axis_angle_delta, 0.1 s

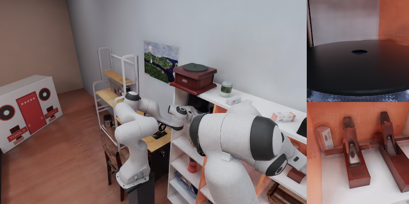R 468 -291 216, 69 -19 -70, -26 -97 0, 55. L 666 368 70, 82 -51 -25, -53 -85 1, 75. Camera -411 -365 842, 54 70 -47, 79 -61 0

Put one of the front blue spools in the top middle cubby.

right position: 0.0 0.0 0.0; gripper: 5.5
left position: -1.0 0.1 0.3; rotation: 0.65 0.46 -0.60 1.7; gripper: 7.0
